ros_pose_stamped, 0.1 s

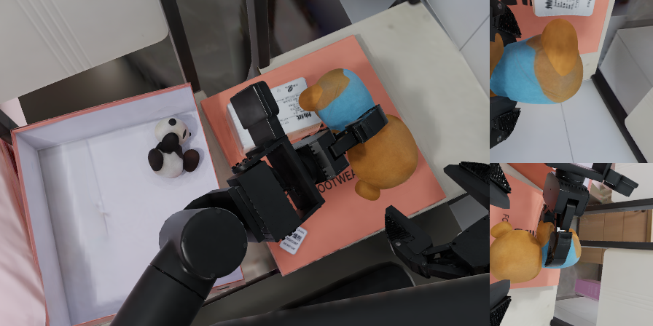R 209 -233 250, 79 12 -60, 17 -99 2, 82. L 331 -236 160, 28 -77 -58, -17 -63 76, 51. Camera 162 24 992, 21 -10 -97, -41 -91 0
right_pose: {position: {x: 0.2091, y: -0.2334, z: 0.2503}, orientation: {x: -0.890, y: -0.081, z: -0.448, w: 0.027}}
right_gripper: {position: 0.0824}
left_pose: {position: {x: 0.3312, y: -0.2355, z: 0.1596}, orientation: {x: 0.888, y: -0.013, z: 0.166, w: 0.429}}
left_gripper: {position: 0.0509}

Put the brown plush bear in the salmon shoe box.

right_pose: {position: {x: 0.2092, y: -0.2333, z: 0.2504}, orientation: {x: -0.890, y: -0.082, z: -0.448, w: 0.027}}
left_pose: {position: {x: 0.3328, y: -0.2010, z: 0.1801}, orientation: {x: 0.891, y: -0.007, z: 0.160, w: 0.424}}
left_gripper: {position: 0.0396}
